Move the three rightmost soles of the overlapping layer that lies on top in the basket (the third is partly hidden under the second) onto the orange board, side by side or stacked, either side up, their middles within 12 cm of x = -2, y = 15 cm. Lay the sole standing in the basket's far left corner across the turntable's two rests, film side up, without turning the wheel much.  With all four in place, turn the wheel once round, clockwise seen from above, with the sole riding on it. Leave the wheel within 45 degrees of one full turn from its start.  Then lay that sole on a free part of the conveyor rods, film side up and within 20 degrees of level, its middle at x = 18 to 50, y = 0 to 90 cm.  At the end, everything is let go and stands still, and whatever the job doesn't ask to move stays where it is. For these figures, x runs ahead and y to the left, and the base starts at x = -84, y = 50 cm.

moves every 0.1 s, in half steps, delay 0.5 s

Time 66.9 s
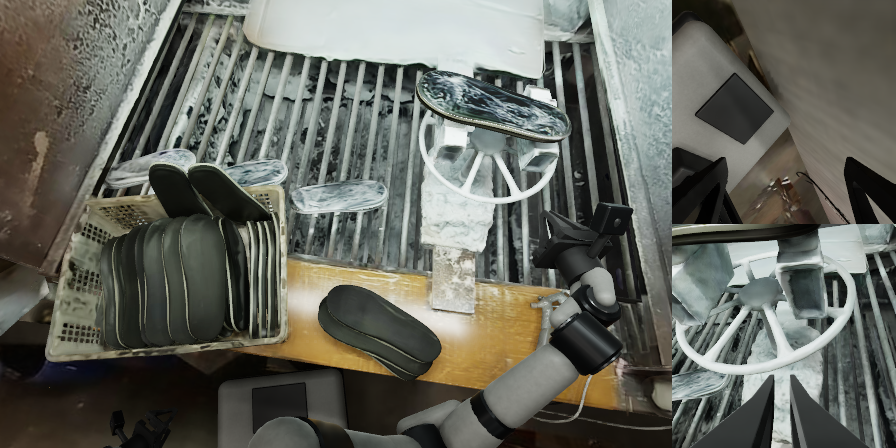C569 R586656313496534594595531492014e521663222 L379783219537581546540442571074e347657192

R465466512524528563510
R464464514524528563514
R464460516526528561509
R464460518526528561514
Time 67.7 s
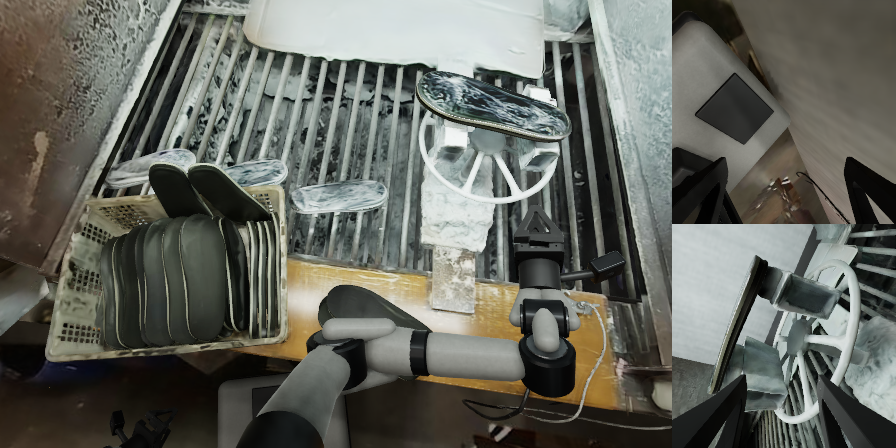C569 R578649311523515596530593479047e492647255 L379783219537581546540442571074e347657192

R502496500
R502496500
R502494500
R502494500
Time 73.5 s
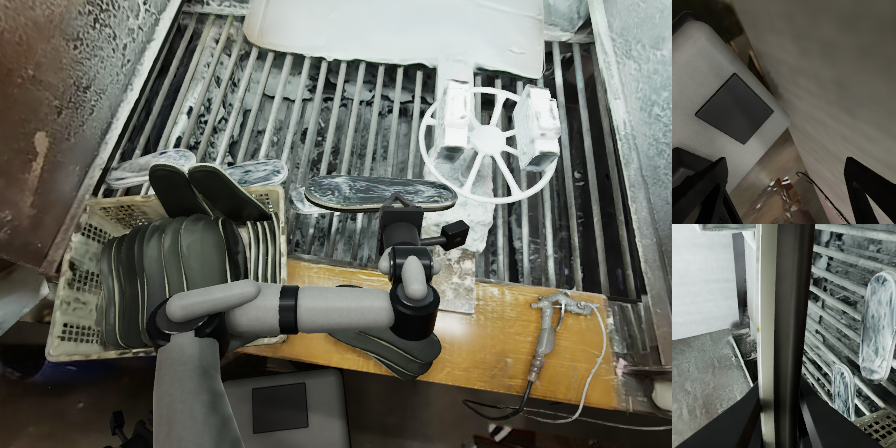C569 R520664323502551586499586449018e449621260 L379783219537581546540442571074e347657192

R508630521482504500490
R506630517484504500490
R507614515486502501490
R507598511488502501490e554526502
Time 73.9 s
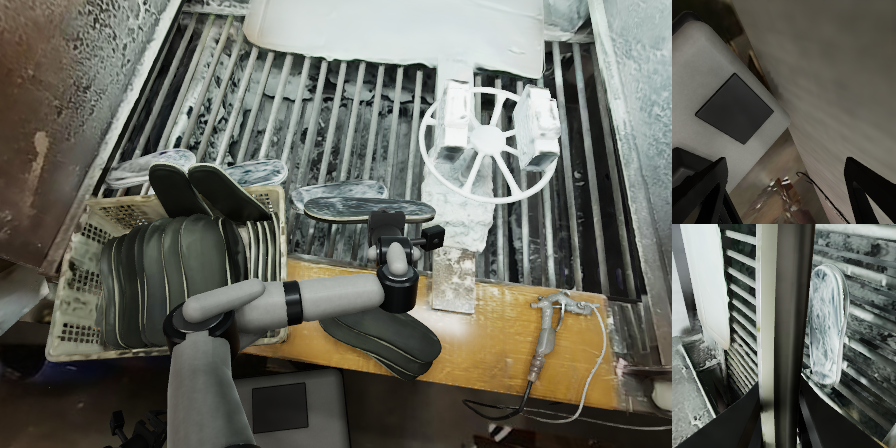C569 R517688328501564577498577436018e452628260 L379783219537581546540442571074e347657192

R511586509490502499490e556520502
R509580511492502499490
R508558505
R506536497
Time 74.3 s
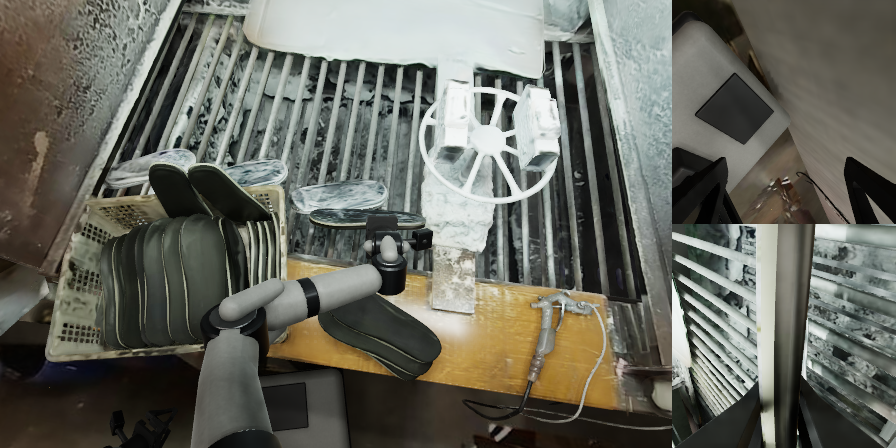C569 R518714334502572569498569428018e460636261 L379783219537581546540442571074e347657192

R508514497
R506504499
R502502496
R502502496
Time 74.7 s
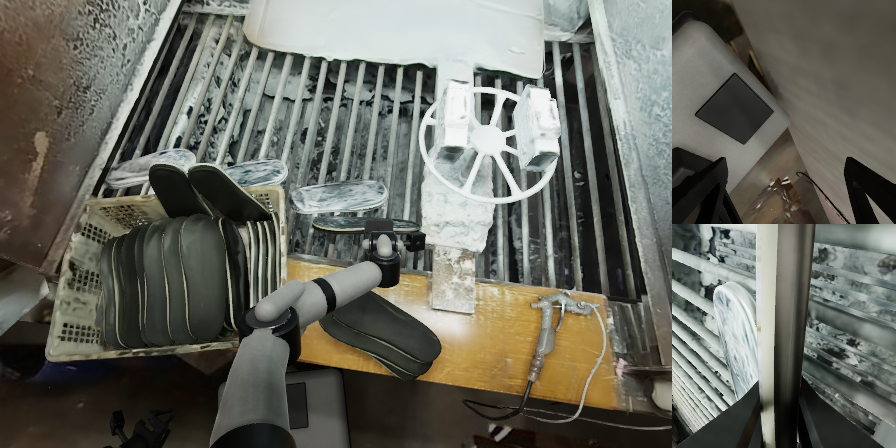C569 R518731336502577564497564423018e470641261 L379783219537581546540442571074e347657192

R500504496
R500504498
R502502496
hold
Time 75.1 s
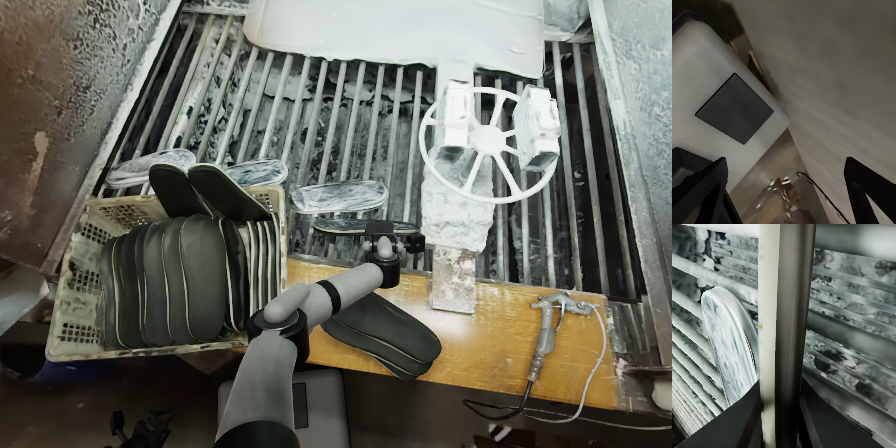C569 R519733336502577564497564423018e473643260 L379783219537581546540442571074e347657192

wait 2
R498506496500498502506
R498510496
R503508494498500500518
R501506494498500500517
R496500500500498500511
R496496504
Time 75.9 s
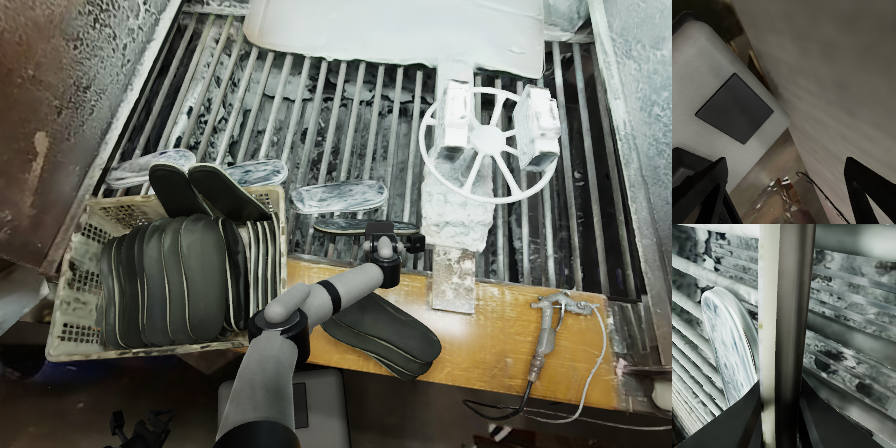C569 R519733336502577564497564423018e473643260 L379783219537581546540442571074e347657192

R495494506
R495492506
R496500500494498501517
R497506494486500501517
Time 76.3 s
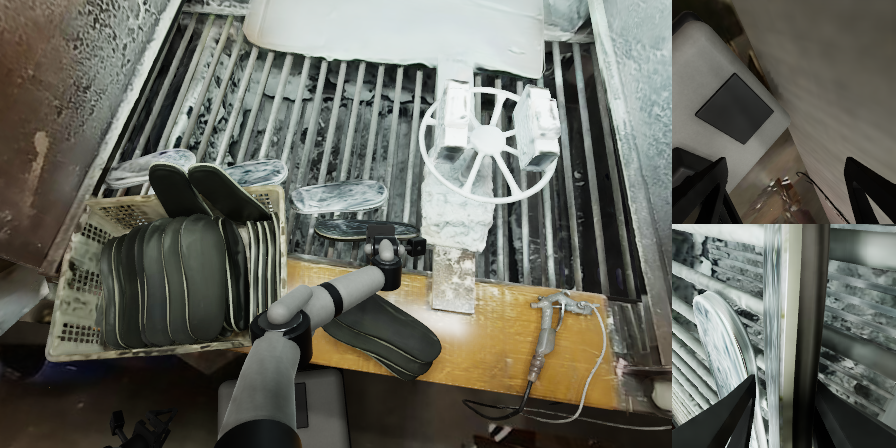C569 R520735335502577563497564423034e474644260 L379783219537581546540442571074e347657192

R497510490482500500519
R501510490484500500511
R503498488492500501507
R505484486e493476505
